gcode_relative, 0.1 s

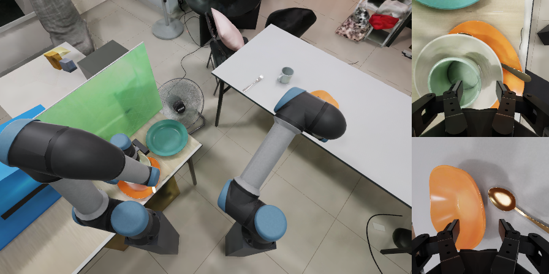R 705 -639 92, 39 -49 -78, -49 60 -63, 57. L 283 333 115, 0 0 -100, -63 -78 0, 49. Camera -143 -17 1229, 49 1 -87, 3 -100 1

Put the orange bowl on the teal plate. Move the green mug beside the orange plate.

T1 G91 G1 X1.0 Y-0.8 Z-4.3 A0.0 B0.0 C0.0 S34.6
T2 G91 G1 X0.0 Y-0.6 Z-2.5 A0.0 B0.0 C0.0 S37.6
